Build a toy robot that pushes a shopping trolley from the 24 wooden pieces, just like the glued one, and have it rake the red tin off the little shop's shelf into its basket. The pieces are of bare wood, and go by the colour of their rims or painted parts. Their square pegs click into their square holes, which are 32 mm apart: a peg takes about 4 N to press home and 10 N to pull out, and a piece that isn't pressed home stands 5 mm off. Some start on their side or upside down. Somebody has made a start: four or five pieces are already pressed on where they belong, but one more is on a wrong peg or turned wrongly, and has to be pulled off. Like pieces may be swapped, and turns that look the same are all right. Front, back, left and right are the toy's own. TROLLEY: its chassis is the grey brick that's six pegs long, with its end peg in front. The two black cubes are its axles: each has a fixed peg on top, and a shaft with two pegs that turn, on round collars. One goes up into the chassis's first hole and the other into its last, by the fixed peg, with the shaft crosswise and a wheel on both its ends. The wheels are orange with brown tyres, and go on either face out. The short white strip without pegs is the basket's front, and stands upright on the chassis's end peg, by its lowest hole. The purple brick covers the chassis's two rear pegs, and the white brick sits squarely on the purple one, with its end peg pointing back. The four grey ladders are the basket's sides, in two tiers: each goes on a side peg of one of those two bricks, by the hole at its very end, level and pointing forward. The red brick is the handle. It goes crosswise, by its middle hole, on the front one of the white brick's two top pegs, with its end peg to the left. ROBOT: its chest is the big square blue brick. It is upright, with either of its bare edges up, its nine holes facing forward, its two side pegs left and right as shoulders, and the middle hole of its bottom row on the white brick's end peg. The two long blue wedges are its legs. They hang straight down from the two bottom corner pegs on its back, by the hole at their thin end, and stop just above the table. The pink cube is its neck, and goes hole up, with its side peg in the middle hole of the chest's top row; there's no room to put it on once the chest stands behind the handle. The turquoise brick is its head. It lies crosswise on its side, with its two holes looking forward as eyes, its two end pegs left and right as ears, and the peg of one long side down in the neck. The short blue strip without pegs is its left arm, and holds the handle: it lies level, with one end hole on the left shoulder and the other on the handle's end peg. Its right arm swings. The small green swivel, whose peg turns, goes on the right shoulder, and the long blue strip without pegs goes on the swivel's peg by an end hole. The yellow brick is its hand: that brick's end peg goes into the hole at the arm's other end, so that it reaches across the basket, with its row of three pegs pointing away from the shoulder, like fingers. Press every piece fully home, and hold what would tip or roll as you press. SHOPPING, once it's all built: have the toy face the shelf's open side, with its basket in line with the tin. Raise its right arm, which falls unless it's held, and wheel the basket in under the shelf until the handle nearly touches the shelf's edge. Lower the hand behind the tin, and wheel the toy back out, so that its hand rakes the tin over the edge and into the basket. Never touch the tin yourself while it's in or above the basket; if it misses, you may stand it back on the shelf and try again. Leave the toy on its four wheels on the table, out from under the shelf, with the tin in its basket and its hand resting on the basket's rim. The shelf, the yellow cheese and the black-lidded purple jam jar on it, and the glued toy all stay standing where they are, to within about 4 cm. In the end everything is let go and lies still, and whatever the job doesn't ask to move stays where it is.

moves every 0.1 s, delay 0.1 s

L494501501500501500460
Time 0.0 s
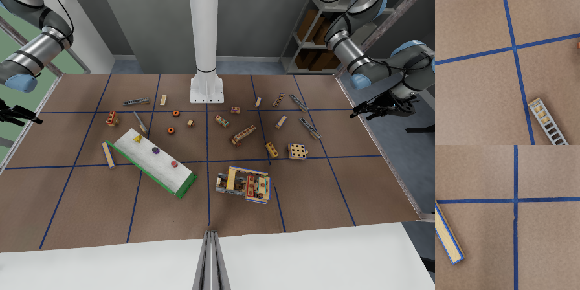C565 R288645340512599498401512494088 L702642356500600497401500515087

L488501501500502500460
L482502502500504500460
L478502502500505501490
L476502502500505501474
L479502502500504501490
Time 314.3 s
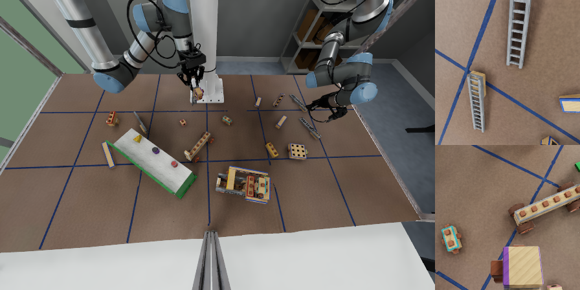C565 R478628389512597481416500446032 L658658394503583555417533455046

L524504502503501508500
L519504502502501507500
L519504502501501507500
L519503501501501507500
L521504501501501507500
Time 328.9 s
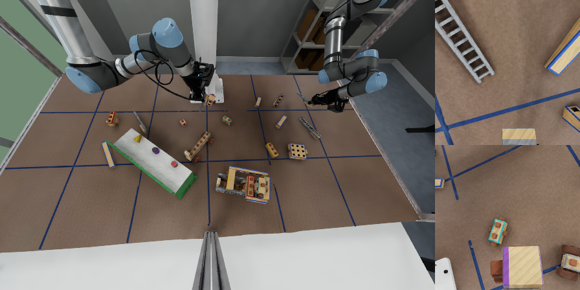C565 R490630376530594513474521406032 L666666405477589539404472509032

R506500494502491498490 L480490491494508505490
R506500494502491498490 L479490491494507505490
R507500493502490498490 L478490491494507505490
R507500493502490498490 L478490491494507505490
R507500493502490498490 L478490491493508505490
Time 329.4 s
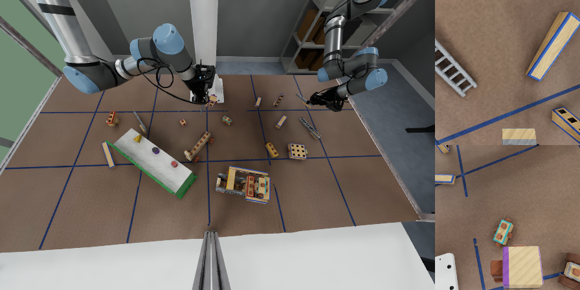C565 R492630374531593518483524404032 L661663402476591535407468518032

R505500494502492498490 L482492493495506504490
R506500494502492498490 L482493494495506504490
R506501493502492498490 L481493494495506504490
R507501493502492498490 L480493493495506505490
R508501492502492498490 L478492493494506505490
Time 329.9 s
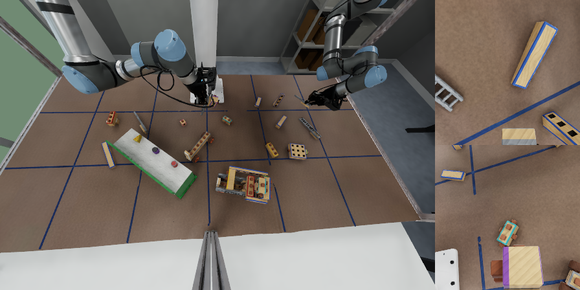C565 R493631372531592523492526404032 L655661400474591531410465526032

R508500491502492498490 L477492492494507505490
R508500491502491498490 L477491492494507505490
R507500492502492498490 L480492493495506505490
R505500494501494498490 L479493493495506505490
R503500496501496499490 L478493493495506505490
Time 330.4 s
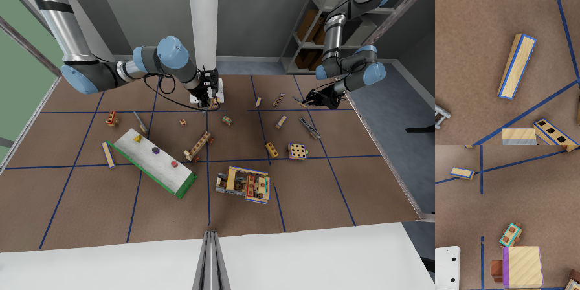C565 R496631370531591527502528404032 L649659397471592527414462535032

R502500498 L477493493495506505490
L476493493495506505490
L476492493495506505490
L475492492494506505490
L476492492494506505490
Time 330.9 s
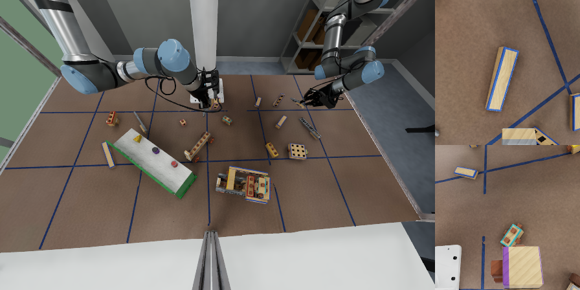C565 R496631369530591528503529404032 L643657395468592525418461541032

L475493493494506505490
L475493493495506505490
L475493493495506506490
L475493493495506506490
L475493493495506506490
